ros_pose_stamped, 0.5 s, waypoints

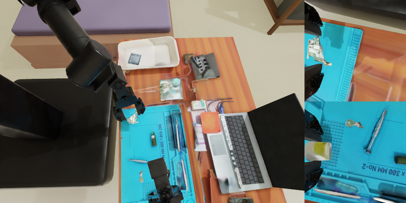R 373 -296 61, -2 7 -100, 97 24 0, 38. L 249 5 61, 10 -26 -96, 94 33 1, 57. Camera 335 -202 714, 1 39 -92, 100 -3 0
right_pose: {position: {x: 0.3733, y: -0.2964, z: 0.0607}, orientation: {x: -0.614, y: -0.788, z: -0.022, w: 0.028}}
right_gripper: {position: 0.0384}
left_pose: {position: {x: 0.2492, y: 0.0046, z: 0.0609}, orientation: {x: 0.572, y: 0.808, z: -0.079, w: 0.116}}
left_gripper: {position: 0.0568}

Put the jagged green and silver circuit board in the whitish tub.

right_pose: {position: {x: 0.2990, y: -0.1252, z: 0.0532}, orientation: {x: -0.679, y: -0.733, z: -0.023, w: 0.025}}
right_gripper: {position: 0.0254}
left_pose: {position: {x: 0.2853, y: 0.1956, z: 0.0750}, orientation: {x: 0.578, y: 0.803, z: -0.084, w: 0.118}}
left_gripper: {position: 0.0461}
